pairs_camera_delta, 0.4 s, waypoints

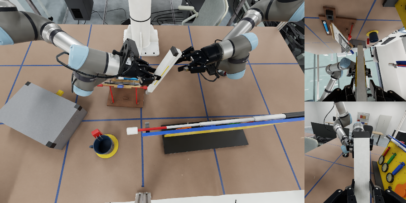R 19 -116 607, 84 8 54, 26 81 -52, 39. L 110 -153 596, -95 32 1, 27 81 -52, 45. Camera 804, 5 -41 -91

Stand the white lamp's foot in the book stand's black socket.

R: position x=+1 y=-1 z=-1 rotation rx=+0.3 ry=+0.1 rz=-0.1 grip=-39 | L: position x=-8 y=+3 z=+0 rotation rx=+0.2 ry=+0.9 rz=-0.1 grip=-1
